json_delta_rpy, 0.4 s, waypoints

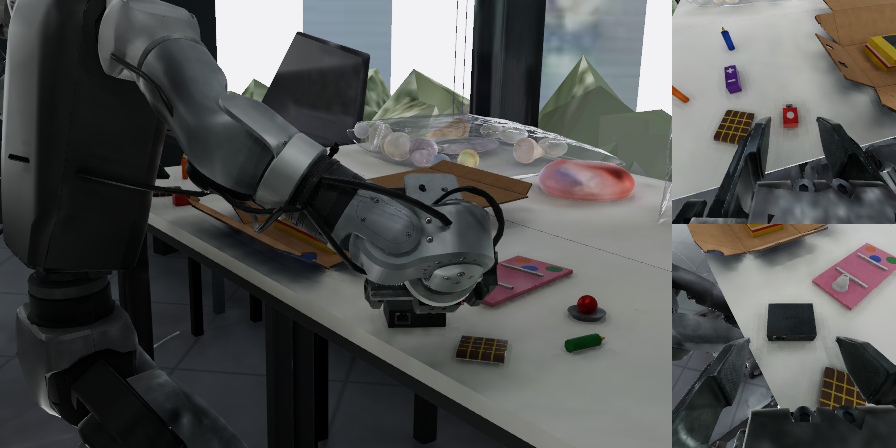R 180 -319 39, 41 71 -57, 87 -50 0, 80. L 168 267 54, 84 -19 -51, -24 -97 -3, 43. Camera -313 -909 326, 54 80 -27, 83 -56 0

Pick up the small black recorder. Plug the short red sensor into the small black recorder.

{"right": {"position": {"x": -0.1, "y": -1.0, "z": -0.4}, "grip": 0.92}, "left": {"position": {"x": -11.3, "y": 3.2, "z": -15.1}, "rotation": {"roll": -0.2, "pitch": 4.5, "yaw": 3.0}, "grip": 0.49}}
